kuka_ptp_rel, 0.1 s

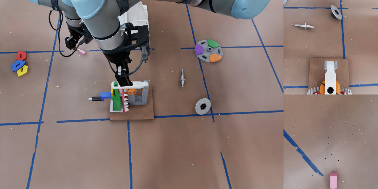R joints 16 -75 122 -102 105 25, 222 -234 75, -11 -13 -98, 78 -62 -1, 86. L joints -39 -163 -77 -57 -109 -145, 527 -2 267, 1 24 -97, 100 -3 0, 87. Camera 863 -5 804, -43 7 -90, 7 100 4

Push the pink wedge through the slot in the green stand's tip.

R: PTP_REL {A1 -0.15, A2 -0.20, A3 -0.43, A4 0.66, A5 -0.09, A6 0.13}
R: GRIP(86.8)
L: GRIP(87.4)
